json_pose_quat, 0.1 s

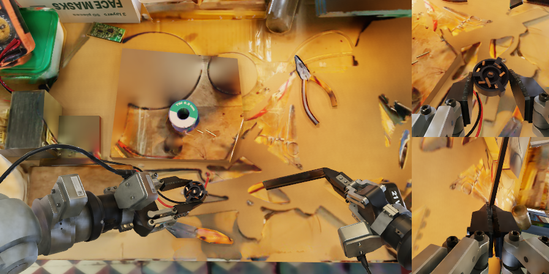R 476 -161 91, 66 51 -55, 49 26 83, 5. L 444 57 91, 27 -73 -63, -88 -45 14, 34. Camera 320 -16 845, 28 6 -96, 1 -100 -6
{"right": {"position": [0.476, -0.161, 0.091], "rotation": [0.187, 0.426, 0.771, 0.435], "gripper": 0.005}, "left": {"position": [0.444, 0.057, 0.091], "rotation": [0.275, 0.785, -0.447, 0.329], "gripper": 0.034}}

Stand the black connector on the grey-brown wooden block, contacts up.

{"right": {"position": [0.477, -0.148, 0.084], "rotation": [0.161, 0.428, 0.785, 0.418], "gripper": 0.000}, "left": {"position": [0.440, 0.092, 0.085], "rotation": [0.256, 0.796, -0.431, 0.339], "gripper": 0.000}}
